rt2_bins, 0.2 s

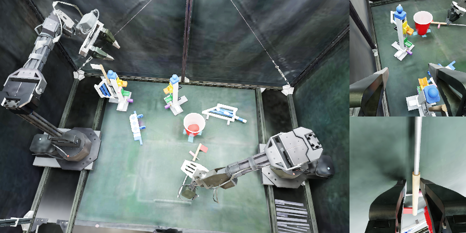R -33 -69 15, 40 17 -90, 33 89 31, 19. L 327 291 340, -17 -83 -53, -98 20 0, 60. Camera -229 14 984, 42 2 -91, 8 -100 1

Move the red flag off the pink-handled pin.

0 128 128 128 128 128 128 176 128 128 128 128 128 128 0
